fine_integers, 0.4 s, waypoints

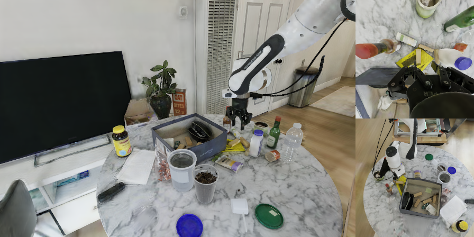R 616 -194 117, -3 -2 -100, -98 18 2, 54. Camera 247 571 577, 66 -60 -45, -69 -72 -5
61580,-19372,11715,19984,-23848,-70,5434

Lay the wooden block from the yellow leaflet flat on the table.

62310,-19063,1751,20875,-23462,-117,5428
